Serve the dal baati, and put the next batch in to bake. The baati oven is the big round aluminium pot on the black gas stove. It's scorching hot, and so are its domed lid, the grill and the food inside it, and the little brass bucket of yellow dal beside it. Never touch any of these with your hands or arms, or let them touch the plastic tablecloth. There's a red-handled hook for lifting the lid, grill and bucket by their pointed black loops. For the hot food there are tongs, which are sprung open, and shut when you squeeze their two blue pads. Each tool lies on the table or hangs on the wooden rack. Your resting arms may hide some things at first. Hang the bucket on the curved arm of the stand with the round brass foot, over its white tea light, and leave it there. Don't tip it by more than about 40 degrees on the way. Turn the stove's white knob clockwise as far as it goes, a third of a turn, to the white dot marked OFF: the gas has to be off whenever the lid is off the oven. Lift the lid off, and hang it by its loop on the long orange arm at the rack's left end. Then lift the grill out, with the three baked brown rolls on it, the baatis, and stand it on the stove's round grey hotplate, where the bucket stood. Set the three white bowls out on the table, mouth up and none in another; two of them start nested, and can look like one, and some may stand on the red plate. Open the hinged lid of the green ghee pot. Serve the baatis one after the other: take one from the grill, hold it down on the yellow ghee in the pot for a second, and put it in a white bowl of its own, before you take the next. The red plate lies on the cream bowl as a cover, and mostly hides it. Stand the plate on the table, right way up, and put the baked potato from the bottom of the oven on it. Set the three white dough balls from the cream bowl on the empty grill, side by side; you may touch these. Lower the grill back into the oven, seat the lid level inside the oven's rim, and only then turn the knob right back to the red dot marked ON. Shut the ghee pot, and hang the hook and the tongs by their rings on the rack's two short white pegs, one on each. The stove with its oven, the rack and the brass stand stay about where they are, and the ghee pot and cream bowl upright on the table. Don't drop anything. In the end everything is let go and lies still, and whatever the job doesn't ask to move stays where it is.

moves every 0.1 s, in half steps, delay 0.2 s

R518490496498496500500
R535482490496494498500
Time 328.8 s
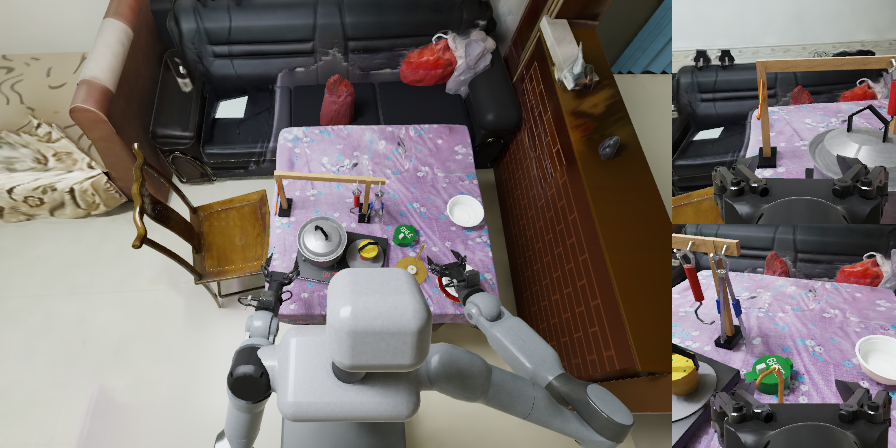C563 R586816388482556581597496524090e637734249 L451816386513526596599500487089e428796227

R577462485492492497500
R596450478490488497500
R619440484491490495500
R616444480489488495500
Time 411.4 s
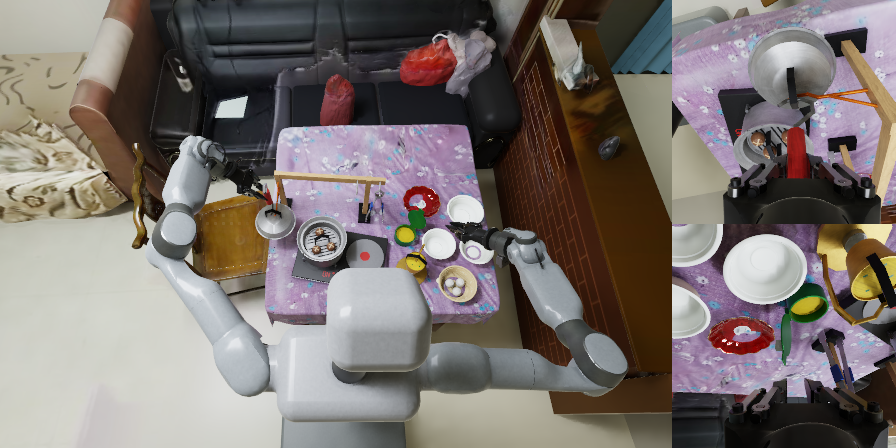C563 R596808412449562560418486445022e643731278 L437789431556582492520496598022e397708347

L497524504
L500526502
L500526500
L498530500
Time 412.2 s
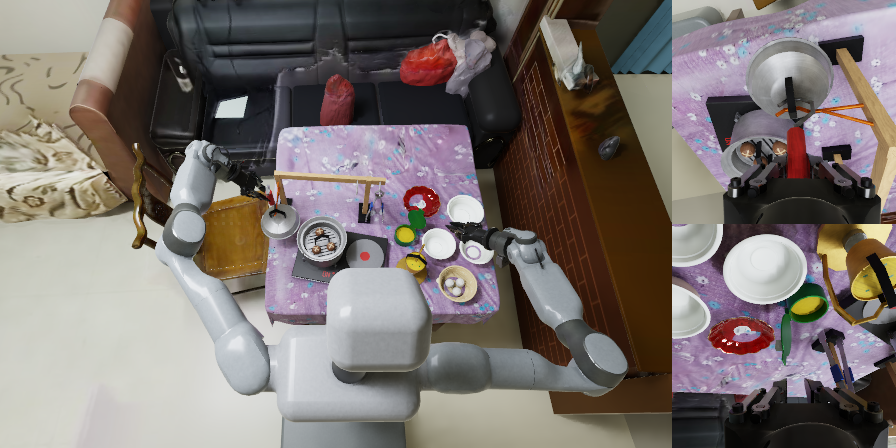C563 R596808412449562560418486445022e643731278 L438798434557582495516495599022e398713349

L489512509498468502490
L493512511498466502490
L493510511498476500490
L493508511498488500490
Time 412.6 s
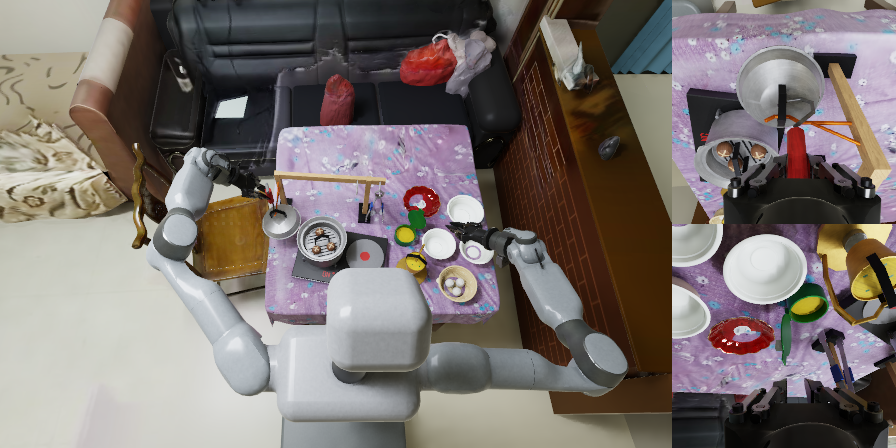C563 R596808412449562560418486445022e643731278 L436800439556582509490495599022e394711346

L492508515500490500490
L495506511500494500490
L495504507
L493502511
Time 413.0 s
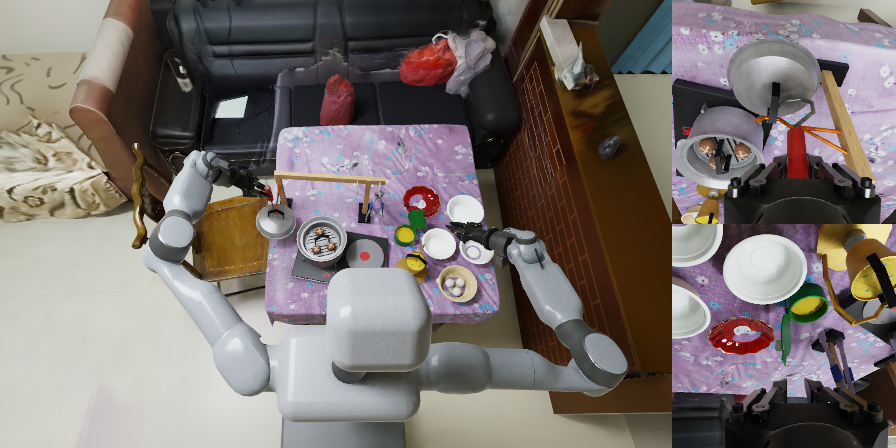C563 R596808412449562560418486445022e643731278 L435801441556582512485496599022e394711345

L494504513
L494504515
L494502513
L495502507
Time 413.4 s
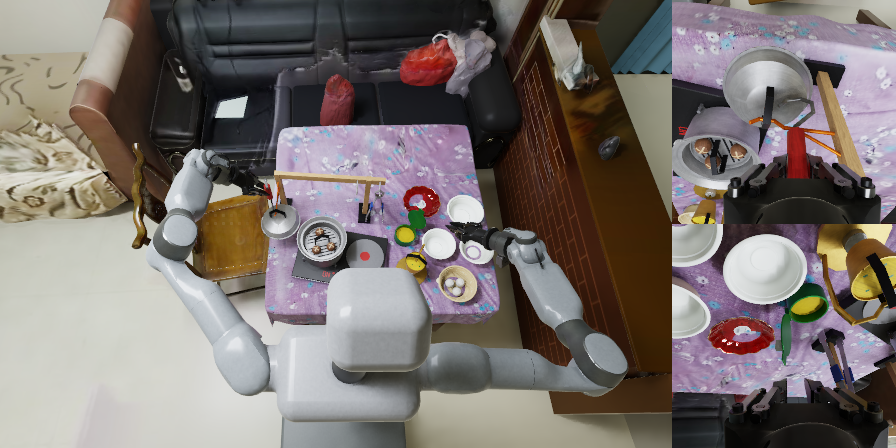C563 R596808412449562560418486445022e643731278 L434801443556582512485496599022e395712347

L496502500
hold
hold
hold
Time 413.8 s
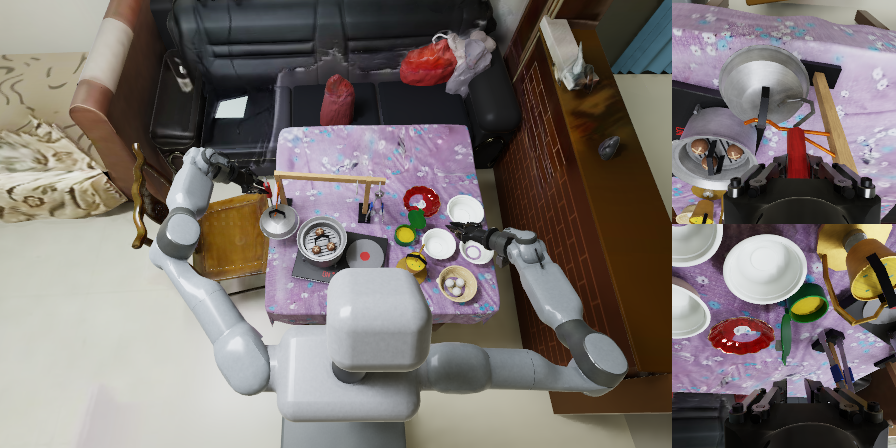C563 R596808412449562560418486445022e643731278 L434801445556582512484496599022e396713348

hold
hold
hold
hold
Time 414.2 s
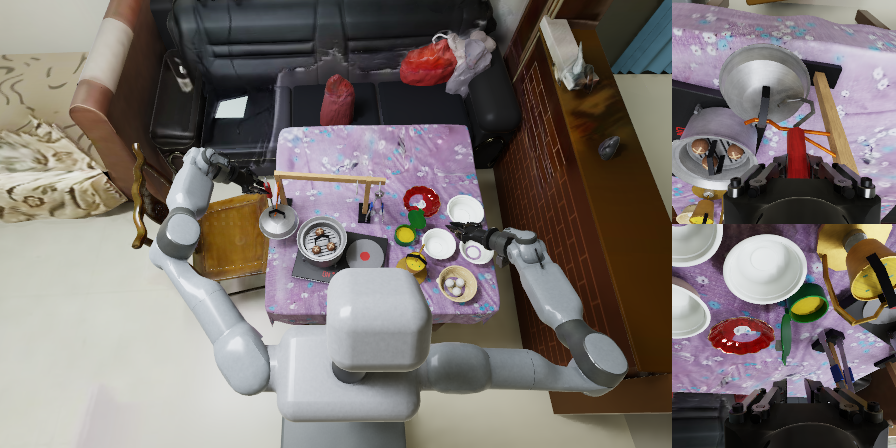C563 R596808412449562560418486445022e643731278 L434801444556582512485496599022e396712347

L496482500
L494460503
L505426495
L516406486
L558436461502504500490
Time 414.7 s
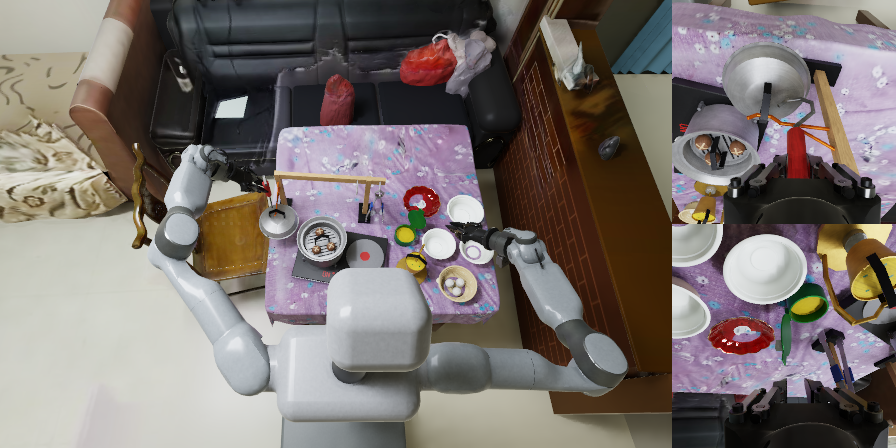C563 R596808412449562560418486445022e643731278 L434794444555582512484496599022e395709345

L593478440
L612524426496506500490
L613542432496506500490
L607558439
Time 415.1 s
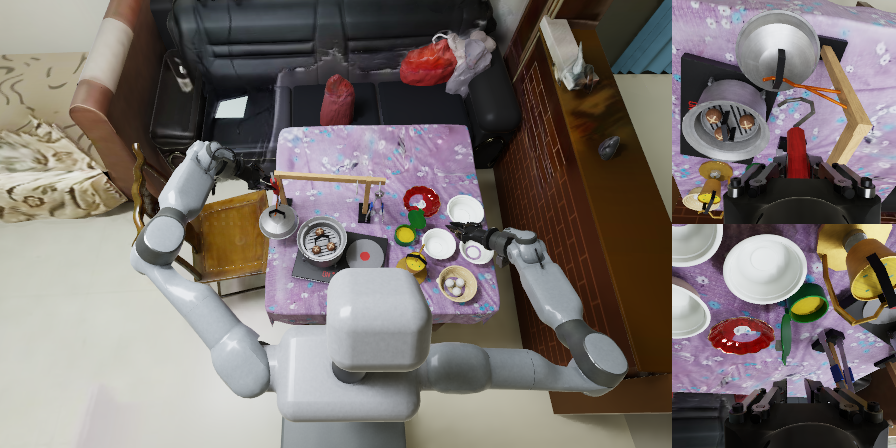C563 R596808412449562560418486445022e643731278 L449786436555582513484494599022e392700340

L606562445
L603564455498506498490
L598562462498506498490e518528528
L573548473e513526523
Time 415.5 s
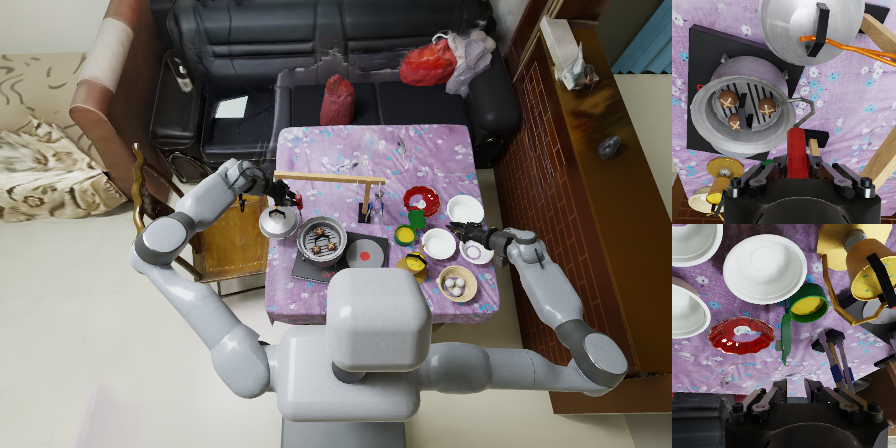C563 R596808412449562560418486445022e643731278 L469798426555583512486495599022e393700341

L554534481
L527516493
L511504495
L504498500
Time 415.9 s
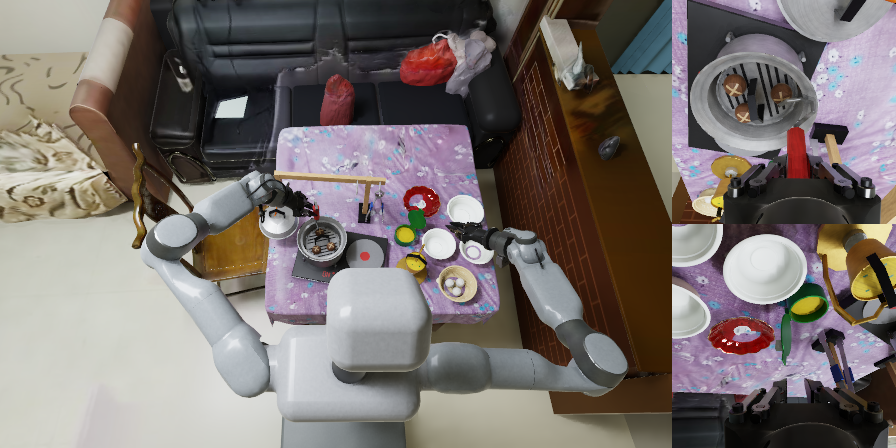C563 R596808412449562560418486445022e643731278 L480806422555583510487496599022e396703344

L504498502
L504498502
L502498502
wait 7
L504500485
L509500471
L511500454498498498490
L508502447498496498490
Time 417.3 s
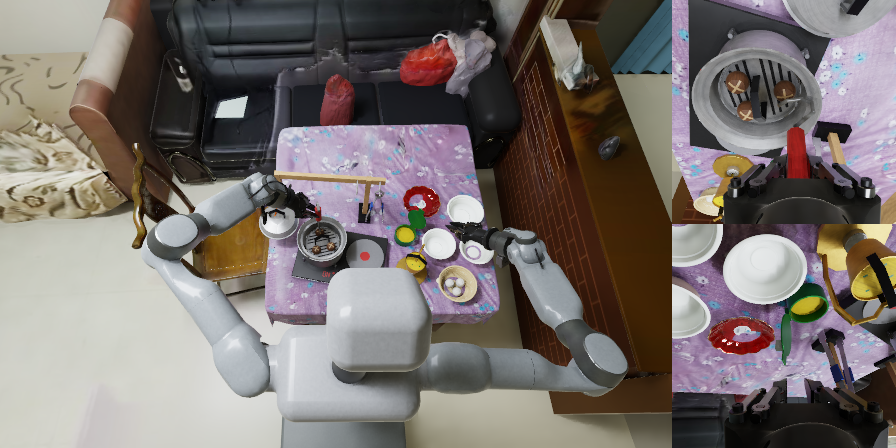C563 R596808412449562560418486445022e643731278 L481806420556582511487496599022e395703343

L508498447498496498490
L510492448498498496490
L506480467
L500476484
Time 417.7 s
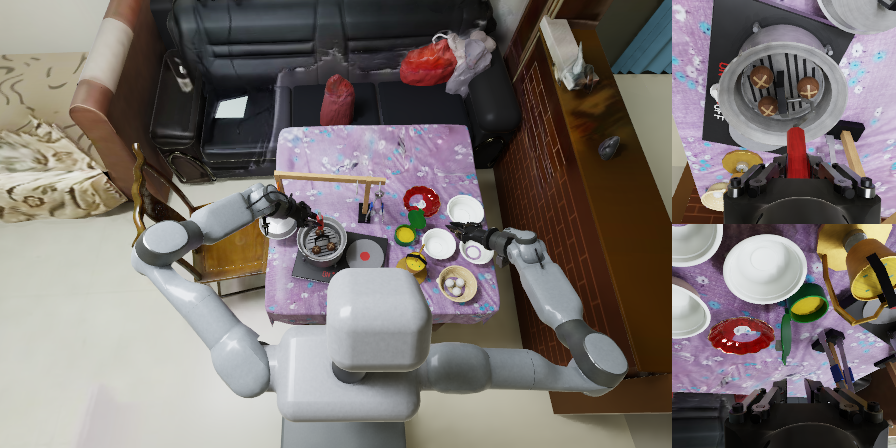C563 R596808412449562560418486445022e643731278 L484804410557581511484497599022e390701339

L500470496
L500470498
L500458498
L500448500
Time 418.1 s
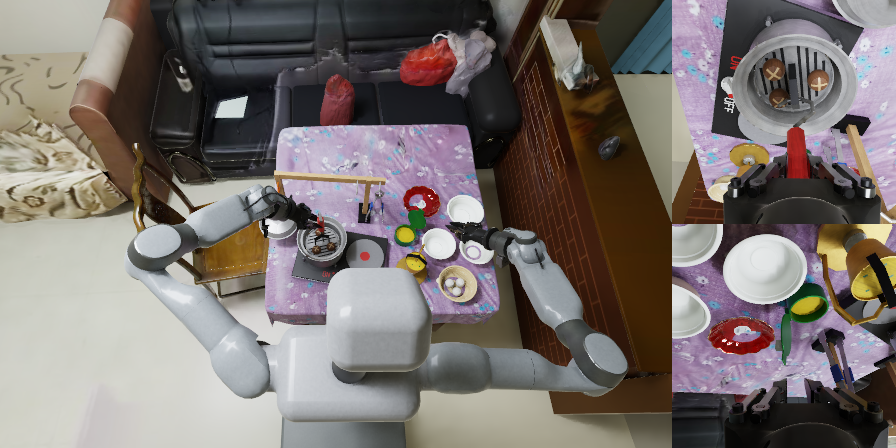C563 R596808412449562560418486445022e643731278 L483800409557581511484498599022e389699336

L502438504
L502438504
L502438502e490490481
L502438502e490492481
